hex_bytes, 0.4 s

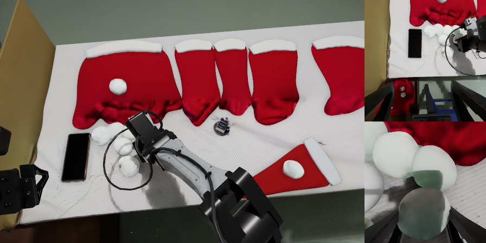R -112 726 281, -23 89 40, 86 0 50, 53. L -301 428 98, -4 88 48, 99 -2 11, 80. Camera 748, -1 89 45, 100 1 0

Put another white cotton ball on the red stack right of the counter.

81E80E7FA80B80D7FF80E800800800800800800304
